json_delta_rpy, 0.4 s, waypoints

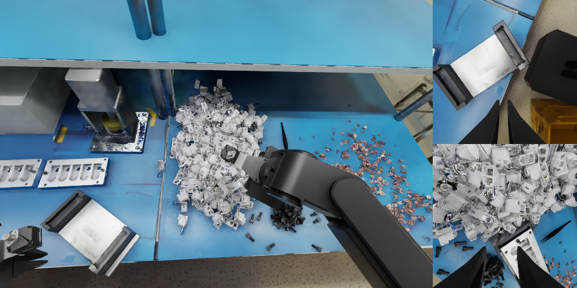R 590 -207 133, 38 2 -93, 82 -48 32, 35. L 452 205 133, 11 -32 -94, -94 -34 0, 9. Camera 432 -68 553, 50 -10 -86, -7 -99 8

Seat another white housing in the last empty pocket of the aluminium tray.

{"right": {"position": {"x": -6.1, "y": 37.9, "z": 13.2}, "rotation": {"roll": -3.2, "pitch": 11.1, "yaw": 22.6}, "grip": 0.36}, "left": {"rotation": {"roll": 0.1, "pitch": 0.0, "yaw": 0.1}}}
